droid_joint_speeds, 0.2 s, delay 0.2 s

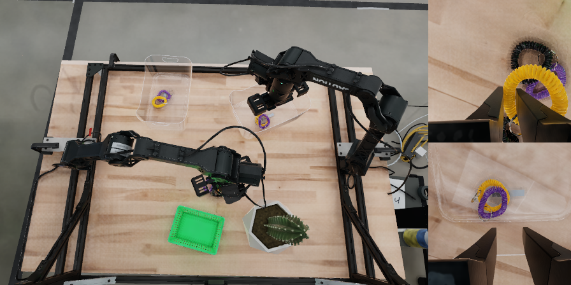R joints -31 106 89 -76 0 32, 173 -182 129, -2 -3 -100, 44 -90 1, 21. L joints -7 139 128 -74 0 59, -66 -21 76, -1 -8 -100, -40 91 -7, 9. Camera -214 21 981, 29 -1 -96, 1 -100 1

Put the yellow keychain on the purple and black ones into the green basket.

[0.00, 0.00, 0.00, 0.00, 0.00, 0.00, 0.73, -0.50, -0.14, -0.10, -0.22, 0.01, 0.77, 1.00]
